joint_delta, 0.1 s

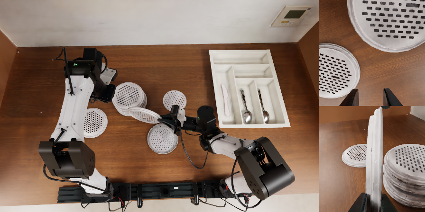R joints 24 92 25 52 -50 -11, 274 17 162, 25 95 -17, 96 -26 -3, 12. L joints -3 103 98 -79 3 16, 357 231 197, 8 -7 -99, -30 -95 4, 22. Camera 35 45 931, 36 -3 -93, -3 -100 2

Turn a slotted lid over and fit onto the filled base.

R450443539263372739488 L453438366564486389497
